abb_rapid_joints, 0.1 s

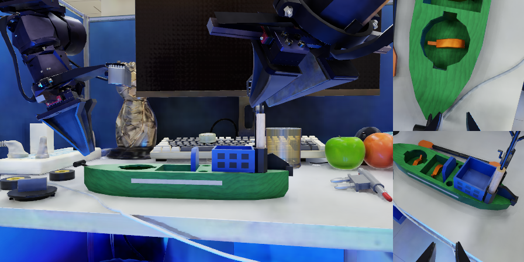R joints 55 65 35 -8 27 18, 256 -83 131, 75 30 -58, 38 -93 0, 17. L joints -15 114 92 -56 20 70, 402 144 72, 8 -40 -91, -99 -10 -4, 20. Camera -33 -16 111, 100 0 -4, 0 -100 0
T_ROB_R: MoveAbsJ [55.0,65.0,34.9,-7.8,27.3,18.3], vmax, fine, tool0;
T_ROB_R: g_MoveTo 17.0;
T_ROB_L: MoveAbsJ [-15.0,113.8,92.3,-55.5,20.3,69.8], vmax, fine, tool0;
T_ROB_L: g_MoveTo 19.9;

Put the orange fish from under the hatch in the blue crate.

T_ROB_R: g_MoveTo 16.0;
T_ROB_L: MoveAbsJ [-19.4,118.5,100.7,-60.9,14.8,70.4], vmax, fine, tool0;
T_ROB_L: g_MoveTo 20.0;
